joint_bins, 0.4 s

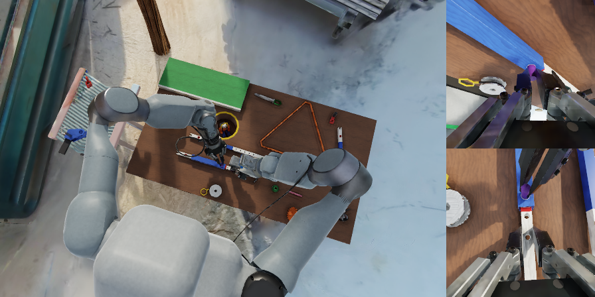R joints -150 -69 55 94 72 5 -8, 360 -48 169, -1 49 -87, 100 1 -1, 14. L joints -19 -71 100 -73 146 14 -48, 363 2 185, -38 -36 -85, 71 -71 -2, 10. Camera 115 -83 1541, 23 7 -97, 30 -95 0

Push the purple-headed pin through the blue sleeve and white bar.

128 129 128 127 128 131 127 73 128 128 128 128 128 128 127 64
